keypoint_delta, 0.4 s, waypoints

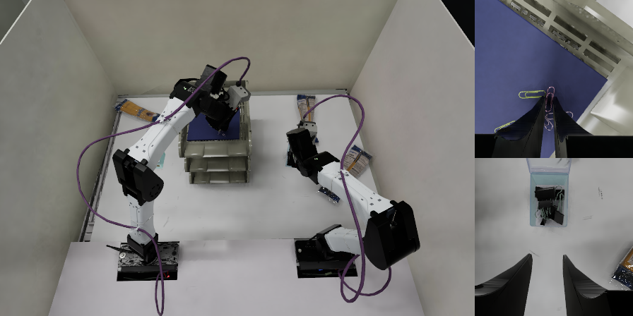R 212 827 481, 12 69 72, 99 -1 -15, 29. L -47 723 546, 46 83 32, 56 1 -83, 7. Camera 968, -1 86 50, 100 1 0

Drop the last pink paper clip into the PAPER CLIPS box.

R499500500506501500497501501 L501493502495503501500503493
